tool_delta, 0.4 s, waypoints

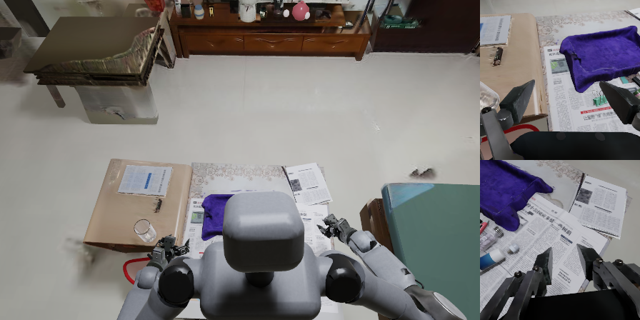R 365 1384 545, -31 76 58, 77 -15 62, 37. L -312 1354 470, 20 60 77, 97 0 -24, 88. Camera 1570, -2 83 55, 100 2 0

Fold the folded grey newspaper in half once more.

R516560579517479457499
